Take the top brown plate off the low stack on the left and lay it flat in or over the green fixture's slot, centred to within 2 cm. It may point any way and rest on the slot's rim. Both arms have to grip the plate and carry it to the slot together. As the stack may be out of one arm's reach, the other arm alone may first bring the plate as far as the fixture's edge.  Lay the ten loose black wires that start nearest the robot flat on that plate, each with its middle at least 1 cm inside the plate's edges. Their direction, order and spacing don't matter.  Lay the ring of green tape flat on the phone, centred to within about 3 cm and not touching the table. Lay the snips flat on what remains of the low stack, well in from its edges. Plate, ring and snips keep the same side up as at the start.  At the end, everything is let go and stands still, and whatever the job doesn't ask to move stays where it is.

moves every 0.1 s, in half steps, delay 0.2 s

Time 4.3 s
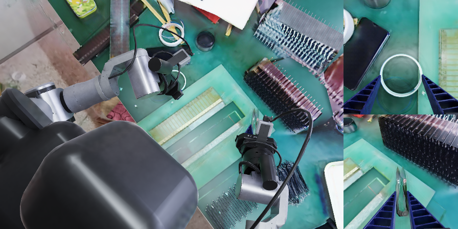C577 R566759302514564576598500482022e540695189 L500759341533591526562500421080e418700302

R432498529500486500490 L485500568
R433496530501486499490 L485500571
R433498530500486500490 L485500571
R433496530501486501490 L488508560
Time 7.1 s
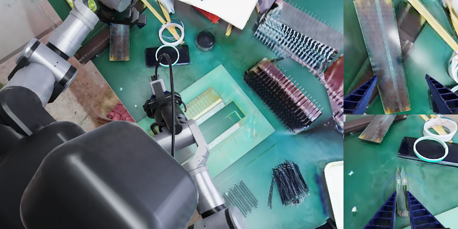C577 R485765335472564571593500536025e525697227 L456757392503598520600499491096e421685325

R501494501 L492506506
R499476499e523490505
R500460497e531488505
R496452496498504496524
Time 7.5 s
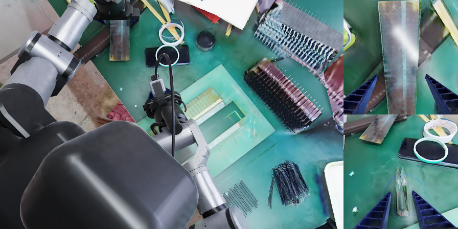C577 R485764335472564571593501536043e526697227 L451760395500598517600500502096e423682328

R494462492494512497524
R493468490494512500513
R494482495499506501500e509496505
R496486496499506501527e512492508
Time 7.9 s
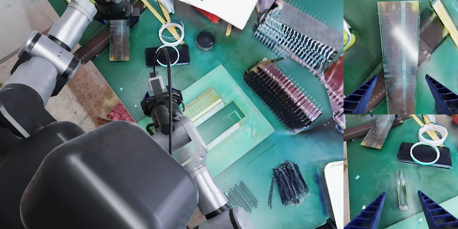C577 R485757333478567571595500530066e528697227 L451760395500598517600500502096e423682328

R498486493497506497527
R494484495497506497515
R494486495499506499500
R496488493497506500500e510492510
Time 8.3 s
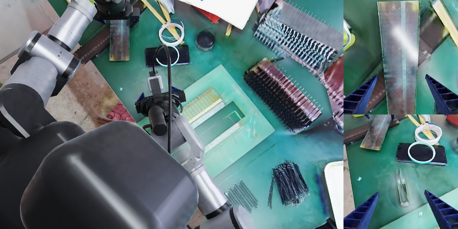C577 R485754332482569570597500525093e529696227 L451760395500598517600500502096e423682328

R496488493497506500500e515488514
R498486496497504497500
R497492497
R496494502
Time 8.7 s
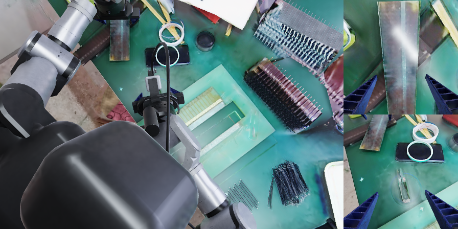C577 R485752330486571569598500520093e529695229 L451760395500598517600500502096e423682328

R499496501
hold
hold
hold
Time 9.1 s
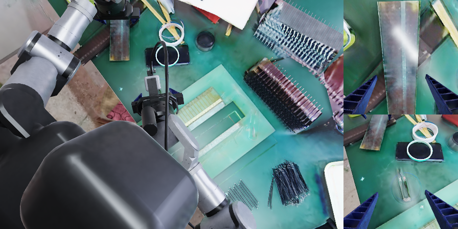C577 R484751330486571569598500519093e529695229 L451760395500598517600500502096e423682328

hold
L500500494
L500500489
L498500487
L500502492
L500502497
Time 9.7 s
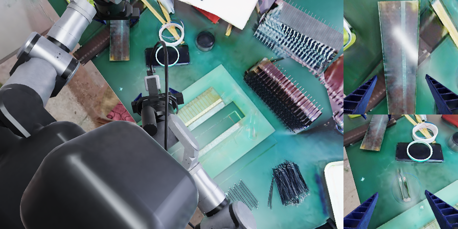C577 R484751330486571569598500520093e529695229 L451759395500598518600500502096e423683328

L500504497
L500502497
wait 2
L501512499
L500522500499498501500
L499520499
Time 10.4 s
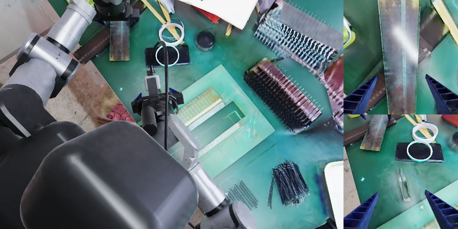C577 R484751330486571569598500520093e529695229 L451760394500598518600499502096e422683327

L500512500
L500506500500500500460
L500502500500500500460
L501502499500500500460
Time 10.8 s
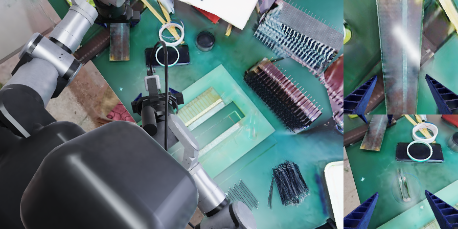C577 R484751330486571569598500520093e529695229 L451763394499599517600500503090e424683327

L500502500500500500460
L500502500500500500460
L500502500500500500460
L500490500
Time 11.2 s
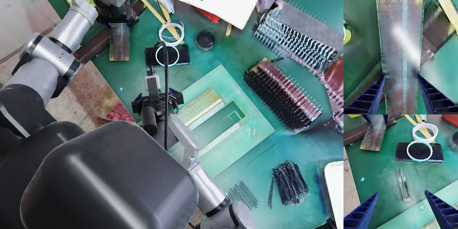C577 R484751330486571569598500520093e529695229 L451763394499599517600500503065e424683327

L500478500
L500464500
L497456503
L499472504
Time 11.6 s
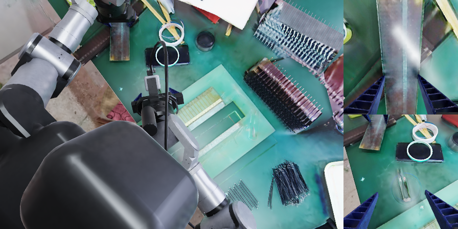C577 R484751330486571569598500520093e529695229 L451761394500599516600500503065e423683327

L497490506
L496498502
L499498501
L497498503
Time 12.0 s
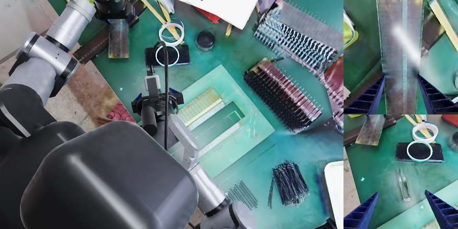C577 R484751330486571569598500520093e529695229 L451756394500599517600500503065e422682328

L497498503
L499498501
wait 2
L516498480500498500490
L530498459500494500490
L541502445500496500490
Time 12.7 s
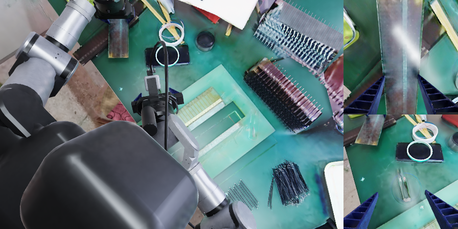C577 R484751330486571569598500520093e529695229 L451756394499599517600500504065e422683327

L541502445500494500490
L544502445500494500490
L542502444500494500490
L544500442500494500490
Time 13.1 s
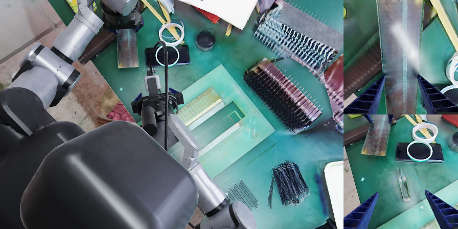C577 R484751330486571569598500520093e529695229 L459756383498599517600500510065e423688322

L542500444500494500490e502516480
L544500442500496500490e502512483
L539502444500496500490
L524502465
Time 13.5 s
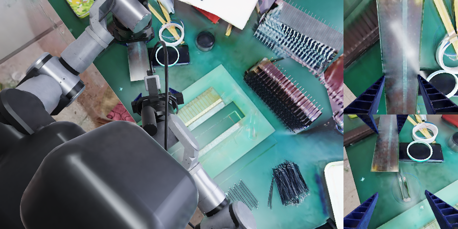C577 R484751330486571569598500519093e529695229 L468755372497599517599500515065e425692318

L519502471500498500490
L522502468501496501490
L527502462500498500490e503502497
L518502475e495496506
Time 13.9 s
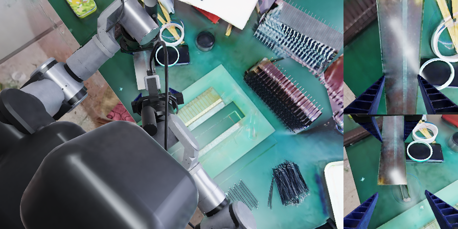C577 R484751330486571569598500519093e529695229 L474755365497598517598500519065e426694315

L514484480
L519464474
L519472482
L510492493
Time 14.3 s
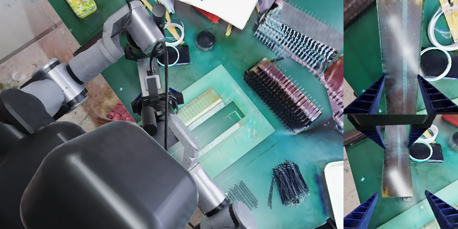C577 R484751330486571569598500519093e529695229 L477753359496598517598501520065e427694315

Le496496507
Le496496507
hold
hold
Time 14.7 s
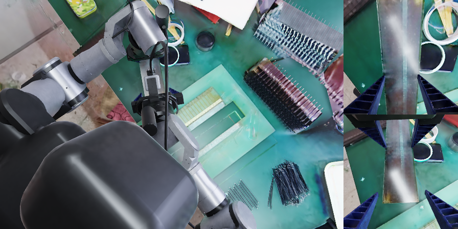C577 R484751330486571569598500519093e529695229 L479751357496598517598500520065e427694315

hold
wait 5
R497502500500500500491
R493504499500500500491
R496504499500500500460
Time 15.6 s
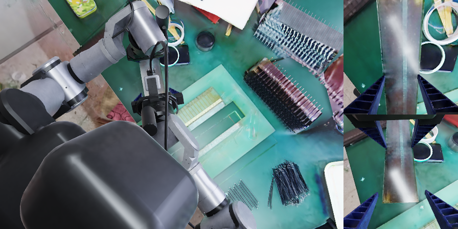C577 R484751330486571569598500519092e529695229 L479751357497598517598500519065e427693315

R498504496500500500460e509496503 Le496494510
R500504497500500500460e509496503 Le496494510
R501502499500498500460
R508504500499500499460 L494502500
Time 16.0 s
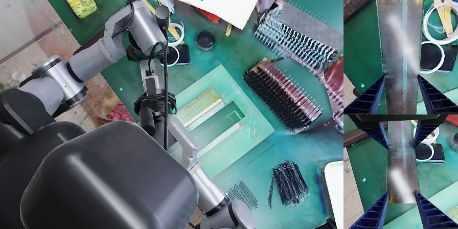C577 R483751330486571569598501520047e529695229 L479751357497598517598499519065e427693316

R516504501500502497475 L493504499
R497500500500500500495
R496502499
R496500499
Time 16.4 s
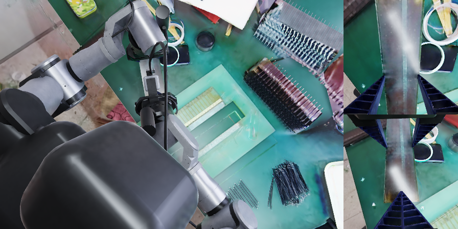C577 R484751330486571569598500519000e530695230 L479751357497598517598500519065e427693316

hold
R514502480 L518502481
R531506461 L533504462
R540508449500502500500 L547504451
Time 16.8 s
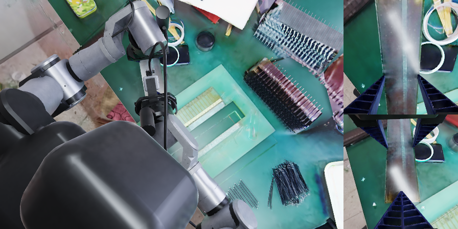C577 R484751329486571569598500520000e531695228 L479751357496598517598500520065e427693316

R537504449 L549502450500504500490e521498501
R537504449500502500500 L549502448e521496504
R538506448 L547502453
R537506447501502501500 L548504449501504499490
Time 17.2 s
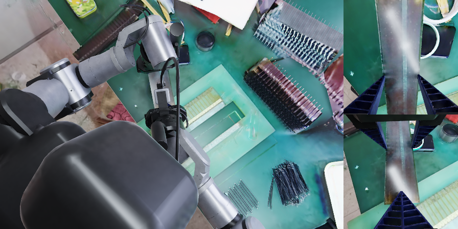C577 R493753319487571569598499518000e537695219 L487753347496599517598501519065e431694314

R539506446501504501500 L547504448
R538506448 L545504446500504500490e527494503
R538504448 L547504448e527488509
R538504448500502500500 L544504453500506500490
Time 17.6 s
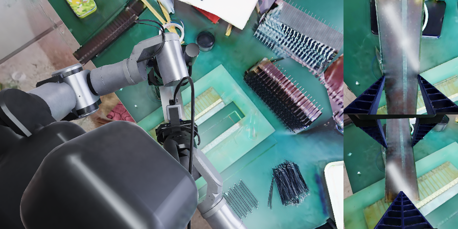C577 R501754308488571570599500517000e544694207 L497754336497598517598500518065e437695311

R538506448500504500500 L544504448500506500490
R535506448499506501500 L544504448501506499490
R535506445499506501500 L545506446500508500490e534486502
R534506447500506500500 L544506448500508500490e536482509
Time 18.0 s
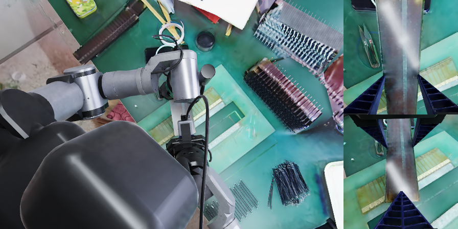C577 R509756297490571570599500515000e548690195 L505755325497598517599500515065e444694311

R532508445500508500500 L542504452503508500490
R531506447500508500500 L542506446500506500490
R532506445500506500500 L544506445500508500490
R532508445500506500500 L541506448501508499490e542480496
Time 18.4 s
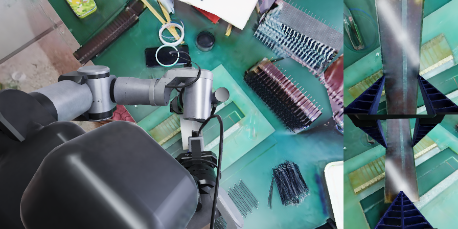C577 R516757286493571570600500510000e550686183 L514757314498599517599500510065e451691309

R532508445500506500500 L541506445501506499490e542476499
R530510445500506500500 L538508454503508500490
R531512447500508500500 L540510449500508500490
R517510467 L523506472
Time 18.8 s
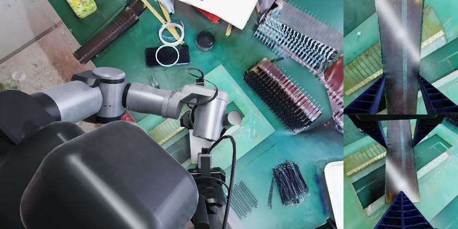C577 R523759275496571571600500506000e550680173 L522759303499598517600500506065e459689306

R511518483 L514516485e521482506
R511528486 L512528487e520480508
R510526487 L508520497
R504512496 L503508500
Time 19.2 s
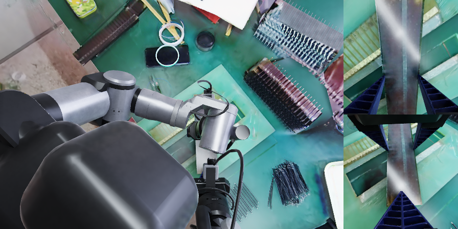C577 R526762269498570571600500503000e549678167 L527762296500599516600500503065e464687304

R501506499499502499540 L501500499500502500524
R503506497499502499540 L503500497500502500524e506490508
R497504497499500501540 L503500497500502500519e506490508
R497504497499500501540 L503498506
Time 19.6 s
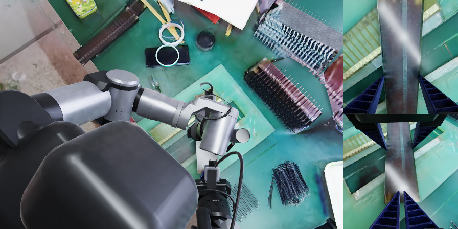C577 R528764268499570571600499502020e548678166 L527764296499599517600500503076e466686304

R497504497499500501540
R497504494499500501530
R498504496499500501514e491502495
R498504496500500500505
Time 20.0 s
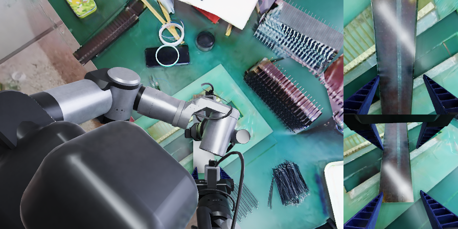C577 R527764268499570571600500502079e548678166 L527764296500598518600500502087e466685305

R498504496
R498504496
R500504497
R500492497 L501488501
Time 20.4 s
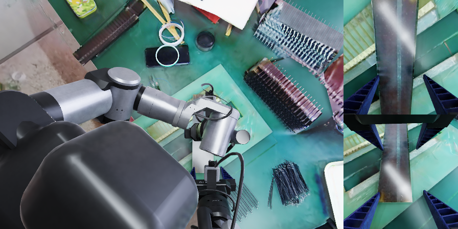C577 R527764268499570572600500502087e547679166 L527764296499598517600500502087e466684305

R500482497 L501478501
R500462500 L500462500
R502448504 L500452500e509468534
R503462508 L503468500e509472528
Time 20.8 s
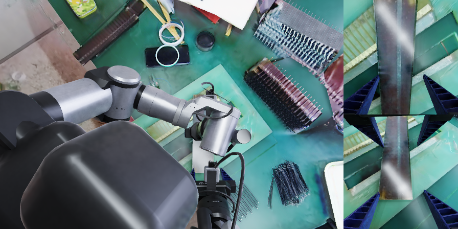C577 R527762267498571570600500502088e548677165 L527761296499598517600500502087e467684306

R505482510 L503488506
R506494505
R506494505
R506494505
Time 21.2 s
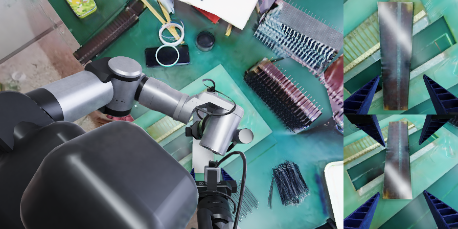C577 R526757267498571570600500502088e549675164 L528756296500599517600500502087e468680310

R503494506
R500498503
hold
hold
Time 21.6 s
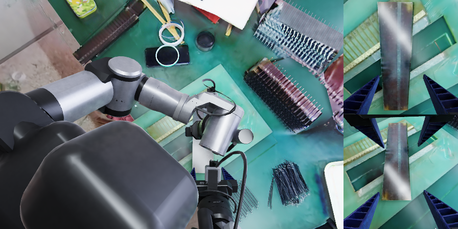C577 R527756267498571571600500502088e550675165 L528756296500598517600500502087e467680310

hold
R505502483490492496500 L481502518500496500500
R510506466479484494500 L461504535503490500500
R513506460476480491500 L450506547504488501491
R512504459476480491500 L452506542501490501491e462490546
R511506456476480491490 L450506547501488501489e459486549
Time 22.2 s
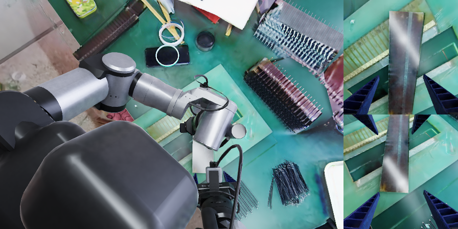C577 R529757263496577563600498509088e555671167 L522757301498598519600500507086e463681314

R513506457476478491490 L453504549504490498494
R514506456476478491494 L452504542503490500492
R516506457476480491500 L449506543503488500494
R514506456476480491500 L450504547503488500491
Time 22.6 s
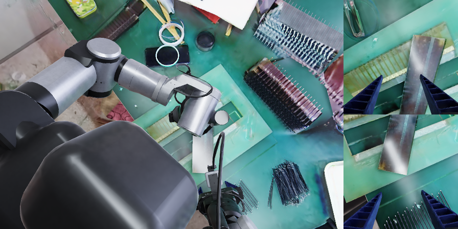C577 R531759253493588547597494525079e563664172 L511758311496598521599501515073e454680322

R514506456476480491500 L449506545503488500494e454486534
R513508454473480491500 L452504545501488499491e456482532
R514508456473480491500 L450504547503490500494
R514506461477482492500 L456504541501490501486
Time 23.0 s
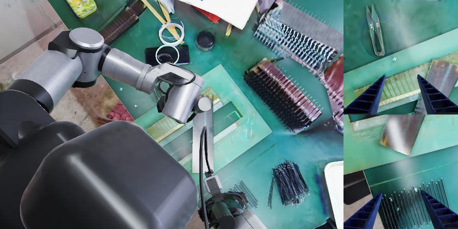C577 R534761243494596528591494540079e567661177 L501759320494597522597500524063e444679328

R513506466481484493500 L464504532501492501489
R509506470486488495500 L471502528501492499494
R505504483491494497500 L483502515
R504502487491494497500 L488502513500496500500
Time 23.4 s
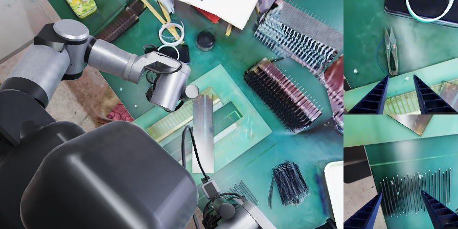C577 R537762236496599512585497552079e568660182 L492760329492597524595501531049e436677331

R505502486491492497500 L488502513
R504504484491494497500 L485502516500496500500
R505504486493496496500 L489500512e493486510
R502502489494496497500 L492500509501498499500e496486510
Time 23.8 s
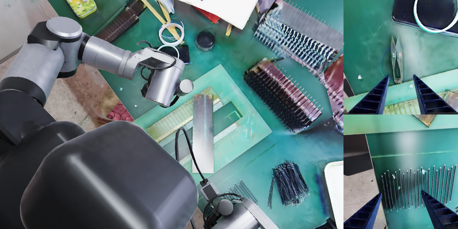C577 R538762233498600506583499556079e569661184 L488761332491597524594501534049e433676333

R503502491496494499500 L493498510
R503502491496496499500 L495500509500498500500
R504502490494496497500 L495500509
R503502491496496499500 L495500509
